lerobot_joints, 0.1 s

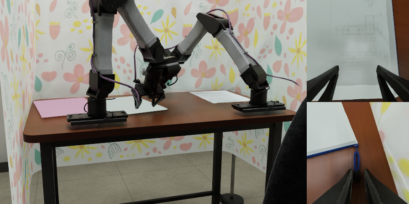R joints 28 132 87 -8 -29 -48, 444 12 23, 24 66 -71, 97 -15 19, 22. L joints -71 94 40 -30 -31 -80, 165 101 22, 51 8 -85, 19 -98 2, 69. Camera -1090 428 299, 94 -27 -20, -28 -96 0
{"right_j1.pos": 27.6, "right_j2.pos": 132.1, "right_j3.pos": 86.8, "right_j4.pos": -8.3, "right_j5.pos": -28.7, "right_j6.pos": -48.4, "right_grip.pos": 24, "left_j1.pos": -70.8, "left_j2.pos": 93.6, "left_j3.pos": 39.8, "left_j4.pos": -30.2, "left_j5.pos": -30.6, "left_j6.pos": -79.9, "left_grip.pos": 77}

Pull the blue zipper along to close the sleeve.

{"right_j1.pos": 27.5, "right_j2.pos": 131.9, "right_j3.pos": 87.0, "right_j4.pos": -9.2, "right_j5.pos": -28.7, "right_j6.pos": -48.4, "right_grip.pos": 35, "left_j1.pos": -70.7, "left_j2.pos": 94.2, "left_j3.pos": 39.6, "left_j4.pos": -30.9, "left_j5.pos": -27.8, "left_j6.pos": -80.0, "left_grip.pos": 79}
